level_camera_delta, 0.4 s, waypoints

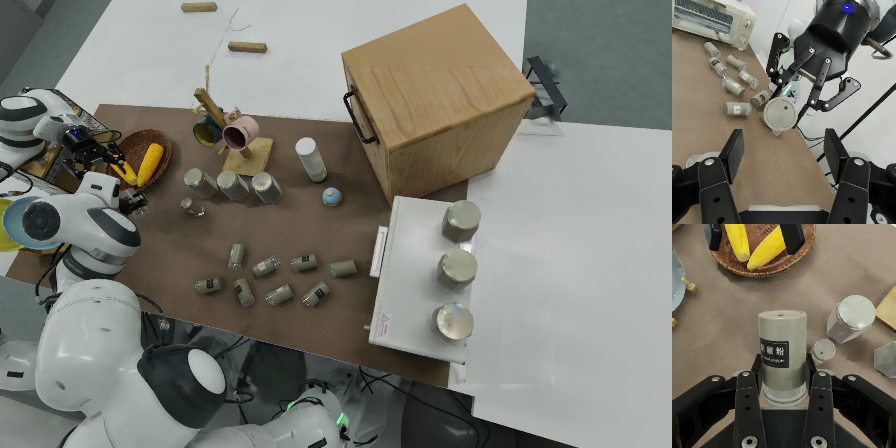R -698 703 363, -28 83 47, 88 2 48, 40. L -761 660 441, 68 24 -70, -56 -45 -70, 68. Camera 936, -16 92 36, 98 17 0

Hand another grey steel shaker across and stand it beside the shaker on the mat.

R487494517504495499460 L534516467499499499501
